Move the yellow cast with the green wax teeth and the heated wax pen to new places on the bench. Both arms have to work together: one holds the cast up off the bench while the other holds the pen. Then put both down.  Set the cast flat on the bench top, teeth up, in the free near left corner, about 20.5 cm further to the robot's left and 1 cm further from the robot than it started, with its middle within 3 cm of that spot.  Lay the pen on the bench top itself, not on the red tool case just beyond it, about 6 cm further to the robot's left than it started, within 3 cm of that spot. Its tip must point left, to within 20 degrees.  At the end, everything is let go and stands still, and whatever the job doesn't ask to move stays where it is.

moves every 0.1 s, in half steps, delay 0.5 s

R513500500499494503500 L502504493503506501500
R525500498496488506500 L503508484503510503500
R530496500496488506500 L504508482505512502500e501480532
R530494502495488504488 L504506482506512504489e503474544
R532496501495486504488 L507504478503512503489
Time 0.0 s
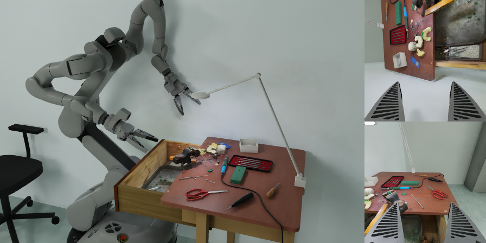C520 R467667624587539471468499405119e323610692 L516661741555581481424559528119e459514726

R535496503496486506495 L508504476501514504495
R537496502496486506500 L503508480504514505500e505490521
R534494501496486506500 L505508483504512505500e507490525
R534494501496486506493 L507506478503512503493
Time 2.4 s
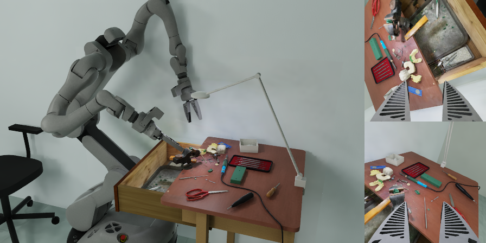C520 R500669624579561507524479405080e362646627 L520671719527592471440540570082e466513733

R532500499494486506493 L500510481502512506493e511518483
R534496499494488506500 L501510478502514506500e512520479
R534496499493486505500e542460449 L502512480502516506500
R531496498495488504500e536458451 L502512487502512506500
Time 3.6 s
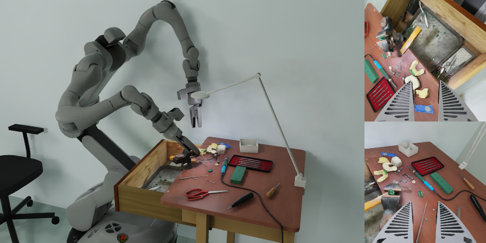C520 R515673626565573520552477418060e386631601 L522676708510594468457533584062e474521730

R540488492492488503500 L498512482501514504500
R540486492494488502500 L500510481502512506500e510528481
R539488495494488502492 L500510481502514506493e509530478
R538492499495488504492 L501514485501514504493
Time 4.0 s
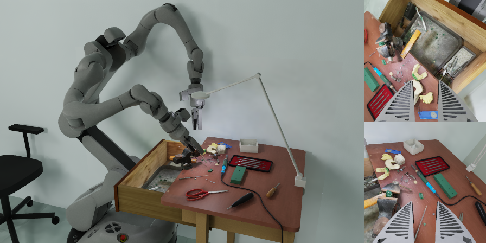C520 R520675627559577524561477424055e395626597 L522677704505595468464531588057e476526727

R538492499495488504500 L501514485501514504500
R540492501495486504500 L500512483502514506500
R537494502495488504500 L498512484502514506500
R537494502494488502493 L498512484501514504493e507534478
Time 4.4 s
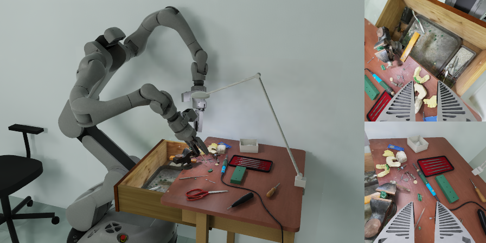C520 R525677627553580526568478430051e404622595 L523679700499595469471530591053e479530725

R535498504495486504493 L498514484501514504493e504536475
R534502505495486504500 L498514484503514503500
R535500504495486504500 L500514483504514505500
R532502506495488504500 L500514487504514505500
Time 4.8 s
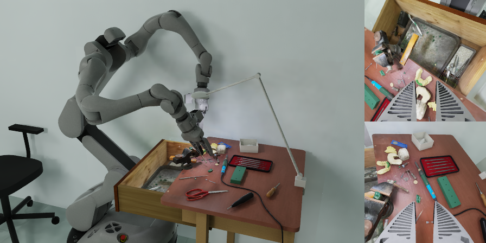C520 R531678627547584528575479438045e413620596 L524681697494595470479528594048e481535723

R532502506495488504494 L498514484503514503494
R530506506494486506494e548470511 L498514484503514503494e503538480
R530508506494486506500e548466511 L498514484505514502500e503544478
R537494504497488503500 L497516484506514504500
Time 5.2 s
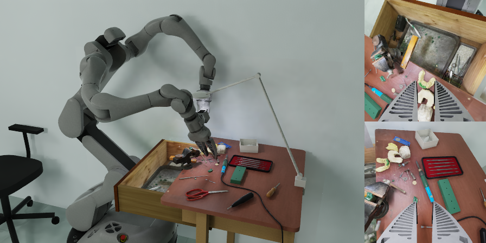C520 R536680628540587530582480446038e422618598 L524683693489595472487527595041e483541720

R532498508497488503500 L498514482504512505500
R519500506496492501500 L498510488501506502500
R515504505496492501500e523478505 L499508490503506501500
R512510504497492503500e525474506 L499510490505508502500
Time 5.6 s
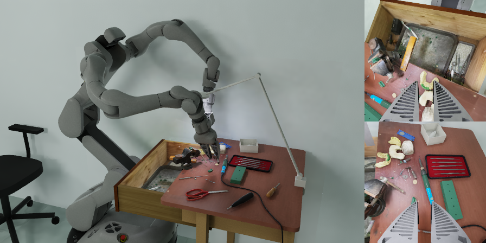C520 R540684629533590529587483454032e431615601 L525685690485596475496524597034e485547718

R520500503497492503500 L497510486505510502500
R519500506496492501500 L496512489505508502500e500532487
R515506505497492503500 L495510487503508501500
R511508502497492503500 L495510491503508501500
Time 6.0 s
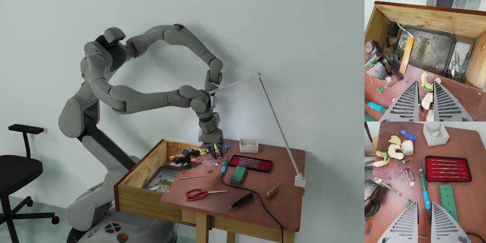C520 R544686631527592529591485462032e439611604 L525688688482596480502521598034e486553716

R511506502499494503500e520478510 L498508494504506501500
R508506504498494501500e517476505 L499508496504506501500
R517494500497496499500 L497506492
R512496504498496501500 L498506494503504501500
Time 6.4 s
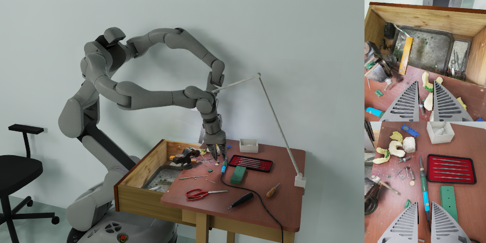C520 R547687632524593529593486466032e443608606 L525689686480597483507518598034e487558715

R506502504499496503500 L499504496505504502500
R503504503499496503500 L497506497
R503506501498496501500e510484503 L497506499504502501500
R503504501e509480501 L497506499504502501500
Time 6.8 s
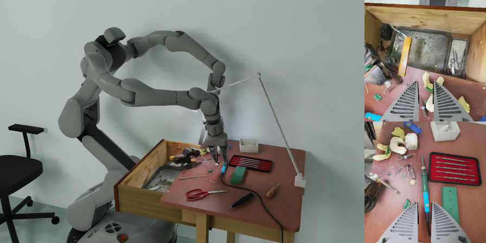C520 R548689632521594528595488470032e447606609 L525690685480597487511516598034e487561714

R511494500499496498500 L497504499504504499500
R509496501 L497504499
R503502503499496503500 L500504500504502501500
R501502502 L503504501
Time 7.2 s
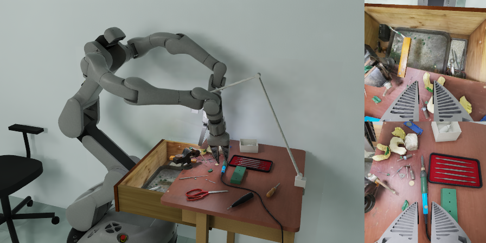C520 R549691633519594528596489472032e449605611 L525691684479597490513513598034e487565714

R503502501e508486504 L499506498503504501500
R501504497e507484502 L497504499504504499500
R510496499499498498500 L497504499
R507496502500496500500 L499504498504502501500
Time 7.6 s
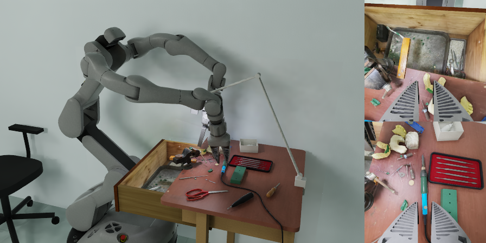C520 R550691633518594528596489474032e450603612 L525692684479597492515511598034e487566713

R503502503 L501504497
R503502503498496501500 L497506499503502501500
R501504502 L497504499
Re505488502
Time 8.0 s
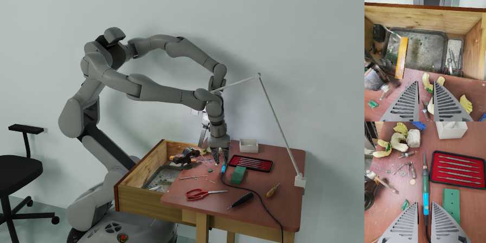C520 R550692633517595528596490476032e452602613 L525693684479598495517509598034e487569713

Re504488499
R508490499
R504494501
R503496501
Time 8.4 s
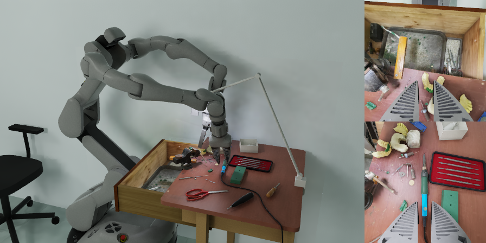C520 R551693634516595528597490478032e453601615 L525693684479598498518506598034e488571713

hold
hold
hold
hold
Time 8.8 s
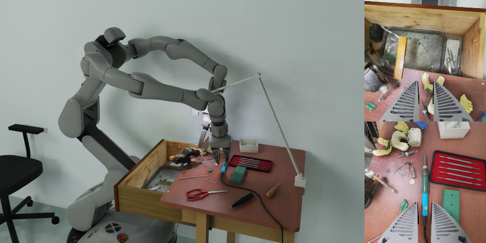C520 R551693633515595527597490478032e454600615 L525693684479598498519506598034e488571713

hold
R502512506 L497510499
R503522509 L493522498
R501520508 L496520499
R501522508 L497522503
R501526510 L498528505
R501526508 L498526505
R500526506 L498524505
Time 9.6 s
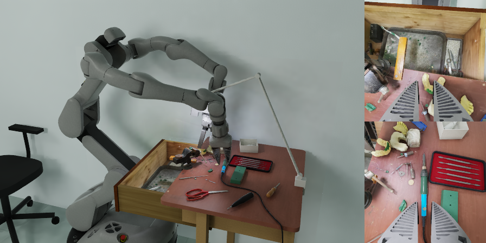C520 R551693634516595527597490478032e454601615 L524694683478598498518507598034e488572713

R502528506 L498526505
R499524504 L498524505
R499520503 L498518505
R498512501498500501495 L502510506501500497495
